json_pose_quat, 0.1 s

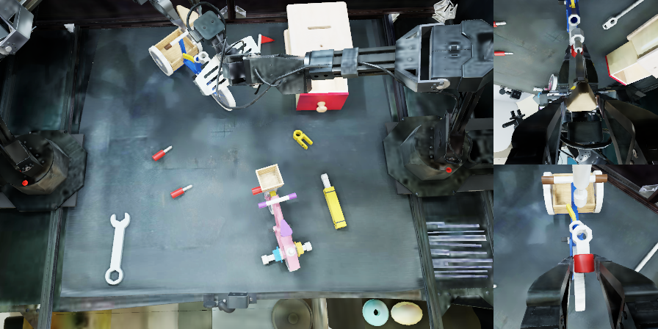R 194 42 146, 53 43 -73, 64 -77 1, 21. L 225 75 272, -35 -35 -87, 68 -74 2, 33. Camera -290 -27 914, 30 0 -95, -3 -100 -1
{"right": {"position": [0.194, 0.042, 0.146], "rotation": [0.121, -0.875, -0.315, -0.347], "gripper": 0.021}, "left": {"position": [0.225, 0.075, 0.272], "rotation": [0.102, 0.902, 0.349, -0.232], "gripper": 0.033}}

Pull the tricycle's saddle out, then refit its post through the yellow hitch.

{"right": {"position": [0.158, 0.022, 0.161], "rotation": [0.120, -0.876, -0.305, -0.353], "gripper": 0.000}, "left": {"position": [0.224, 0.074, 0.267], "rotation": [0.096, 0.902, 0.350, -0.234], "gripper": 0.000}}
